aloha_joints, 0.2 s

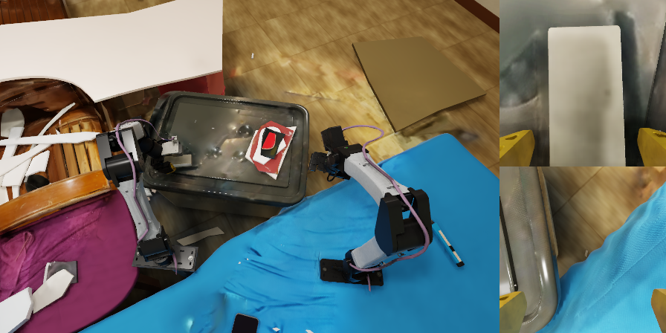R joints 18 93 62 -42 10 27, 339 -231 138, 34 -8 -94, -19 -98 1, 87. L joints 21 129 84 -50 28 102, 383 372 21, 8 -47 -88, -98 -18 0, 72. Camera -141 21 1029, 46 3 -89, 8 -100 1
[0.360, 2.258, 1.466, -0.880, 0.487, 1.777, 0.76, 0.311, 1.615, 1.090, -0.733, 0.175, 0.469, 0.92]

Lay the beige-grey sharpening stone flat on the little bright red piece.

[0.359, 2.261, 1.472, -0.891, 0.484, 1.775, 0.32, 0.311, 1.615, 1.090, -0.733, 0.175, 0.469, 0.93]
